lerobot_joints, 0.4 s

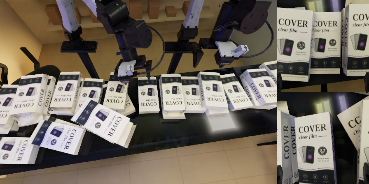R joints 52 111 92 -43 10 54, 320 47 137, 43 25 -87, -2 -96 -29, 98. L joints 2 75 71 -65 1 2, 287 319 199, 36 0 -93, 1 -100 0, 98. Camera 604 51 583, -45 0 -89, 0 100 1
{"right_j1.pos": 51.5, "right_j2.pos": 111.0, "right_j3.pos": 91.6, "right_j4.pos": -42.5, "right_j5.pos": 10.4, "right_j6.pos": 53.9, "right_grip.pos": 100, "left_j1.pos": 2.0, "left_j2.pos": 74.9, "left_j3.pos": 71.0, "left_j4.pos": -64.8, "left_j5.pos": 0.8, "left_j6.pos": 1.7, "left_grip.pos": 100}

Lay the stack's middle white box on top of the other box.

{"right_j1.pos": 45.4, "right_j2.pos": 99.2, "right_j3.pos": 79.6, "right_j4.pos": -41.9, "right_j5.pos": 9.5, "right_j6.pos": 50.9, "right_grip.pos": 100, "left_j1.pos": 2.0, "left_j2.pos": 74.9, "left_j3.pos": 71.0, "left_j4.pos": -64.8, "left_j5.pos": 0.8, "left_j6.pos": 1.7, "left_grip.pos": 100}
